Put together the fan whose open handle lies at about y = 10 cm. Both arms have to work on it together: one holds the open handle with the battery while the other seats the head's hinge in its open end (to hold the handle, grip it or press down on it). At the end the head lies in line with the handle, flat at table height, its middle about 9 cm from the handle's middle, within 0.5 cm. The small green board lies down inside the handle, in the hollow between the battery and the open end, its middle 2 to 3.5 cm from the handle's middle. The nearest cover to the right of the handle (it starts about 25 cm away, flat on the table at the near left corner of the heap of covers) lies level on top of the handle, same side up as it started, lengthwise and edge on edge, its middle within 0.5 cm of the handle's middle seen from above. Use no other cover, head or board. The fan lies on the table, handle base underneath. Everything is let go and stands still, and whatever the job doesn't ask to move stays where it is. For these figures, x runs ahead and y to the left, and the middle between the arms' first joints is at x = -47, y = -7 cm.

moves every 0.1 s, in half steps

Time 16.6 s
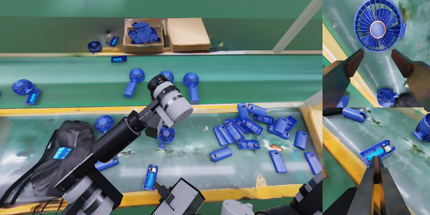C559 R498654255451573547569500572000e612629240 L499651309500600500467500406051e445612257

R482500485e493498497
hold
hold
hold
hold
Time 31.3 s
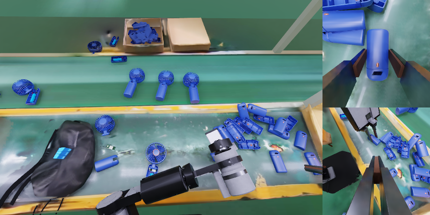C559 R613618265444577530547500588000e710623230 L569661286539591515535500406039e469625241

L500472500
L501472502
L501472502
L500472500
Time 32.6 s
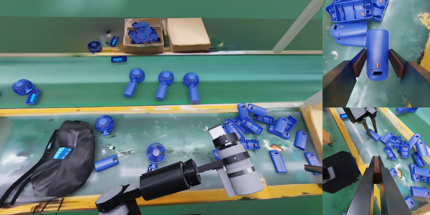C559 R613618265444577530547500588000e710623230 L568653286538591514532501405039e470621244

L484506492501516504490e494502502
L478508489500520507490e492502503
L474510487501524509490e492502503
L468510486502530510490e490502502
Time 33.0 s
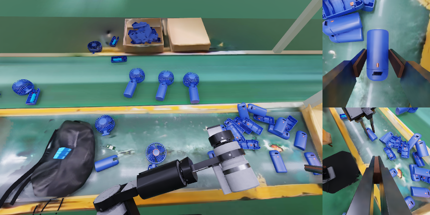C559 R613618265444577530547500588000e710623230 L563655283534594508515503401039e468621244

L464510484501532512490e490502502
L462510480500536510490e488502504
L461510479500540510490e485504503
L455508478500542510490e485504503
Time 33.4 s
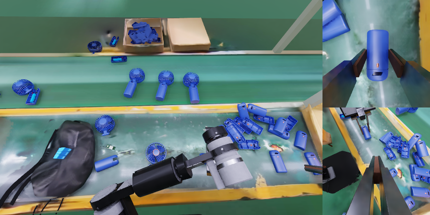C559 R613618265444577530547500588000e710623230 L554657278527596499485503401039e466621245

L451506476499546508490e485504503
L450506474497548507490e483504504
L450504474496550508490e483502504
L448502475495552506490e486502505
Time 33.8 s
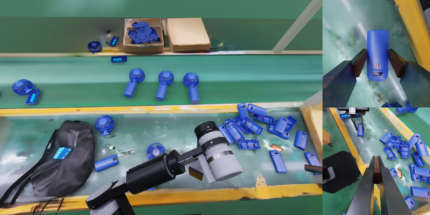C559 R613618265444577530547500588000e710623230 L542658272519597487448499414039e462622246

L446500475495552503490e482504503
L447498474494552502490e482504503
L448498475493552500490e485502503
L449496477492552499490e483502504
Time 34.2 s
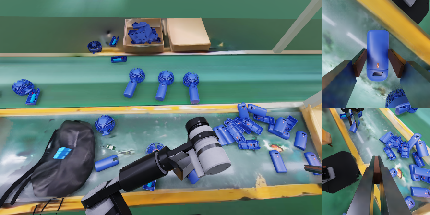C559 R613618265444577530547500588000e710623230 L530658267510597476418494443038e459623246

L448492478492550499490e485502503
L449490480492548499490e485502503
L453492482490548497490e485502503
L454492483491546494490e485502503
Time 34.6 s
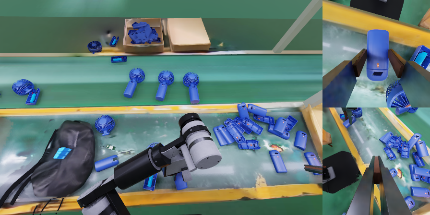C559 R613618265444577530547500588000e710623230 L519656262501595468403493477039e456623247

L458490483491542494490e486504500
L461490486491538494490e488502501
L465492488491534494490e488502501
L469492490492530496490e490500502
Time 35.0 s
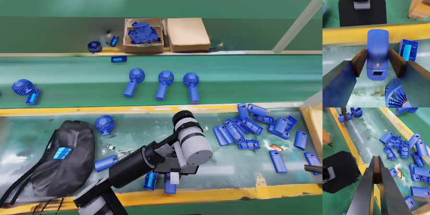C559 R613618265444577530547500588000e710623230 L511654259495592462400497506039e453624247

L474492491492524496490e492500503
L481494494495518496490e493500500
L486496498498514497490e496500501
L492496499498508497490e497500500
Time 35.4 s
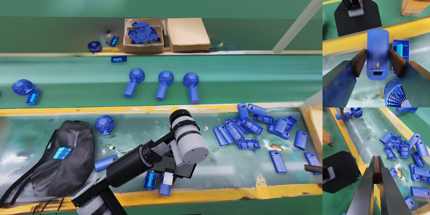C559 R613618265444577530547500588000e710623230 L507653258492591459402500519039e452624248

Le498500501
hold
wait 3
L490504502
L477506506
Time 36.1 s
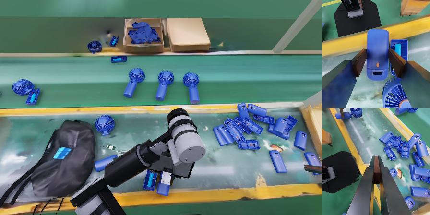C559 R613618265444577530547500588000e710623230 L505653259492591459402501520039e450624248

L473506507
L475506506e465496510
L485504503e472492512
L482504505
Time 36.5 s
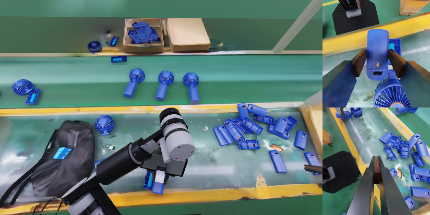C559 R613618265444577530547500588000e710623230 L500654260492591459402501520039e445624249

L476506507
L475506506
L477506506500498500490
L483504504
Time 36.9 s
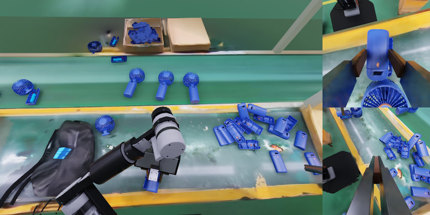C559 R613618265444577530547500588000e710623230 L495656261493591459402501519039e441625249

L486506505
L486508505
L486508505
L492504503
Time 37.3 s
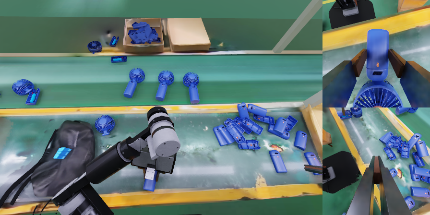C559 R613618265444577530547500588000e710623230 L493657262493591459402501519039e438625249

L498506501
L501510504
L500510503
L500508500
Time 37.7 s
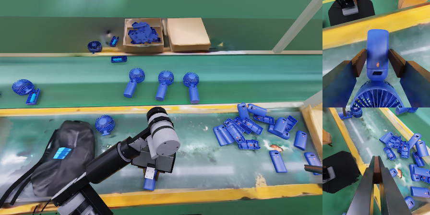C559 R613618265444577530547500588000e710623230 L493659263493591459402501519039e438625249

L500504500498500501518
L500502500498500501518
L500500500500500500507
hold
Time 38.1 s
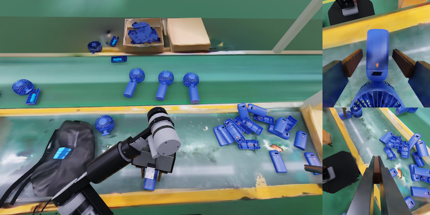C559 R613618265444577530547500588000e710623230 L493659263492591458402500519055e438625249

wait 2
L500488500500500500510
L500476500500500500510
L500472500
L500476500
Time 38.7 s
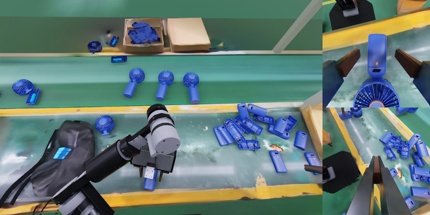C559 R613618265444577530547500588000e710623230 L493654262492591458402500519065e439624250

L501488502
Le495492506
hold
hold
